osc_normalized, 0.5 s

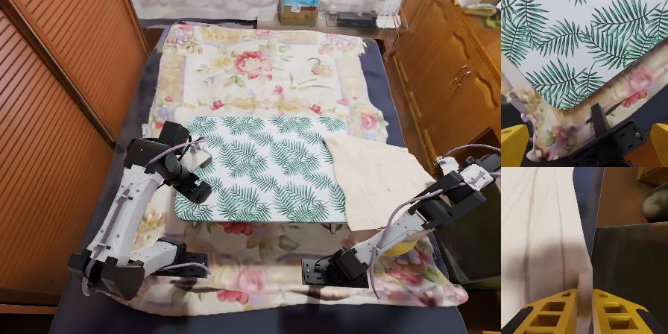R 331 -702 300, 32 -24 -92, 17 -94 30, 9. L 189 202 503, 20 -15 -97, -57 -82 1, 93. Camera -140 8 1198, 50 3 -87, 6 -100 0

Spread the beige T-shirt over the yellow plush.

[0.003, -0.050, -0.084, 0.027, 0.002, -0.001, 1.00, 0.000, 0.000, 0.000, 0.000, 0.000, 0.000, -1.00]
